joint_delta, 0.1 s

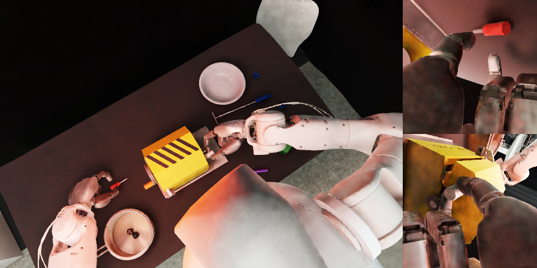R joints 16 -60 54 127 -69 7 -34, 316 -91 150, -19 75 -64, -84 21 49, 14, tips -48 -82 193, -46 -104 195, -28 -77 96, -8 -81 89, 10 -88 81. L joints 51 -64 20 87 -94 7 4, 456 226 41, -6 -46 -89, 99 6 -10, 28, tips -52 74 195, -51 111 195, -29 79 95, -10 81 92, 9 87 81. Camera 188 45 1038, 22 -17 -96, -61 -79 0

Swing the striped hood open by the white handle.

R513496511507521510484486 L500500500500500500500502t500500500i500500500
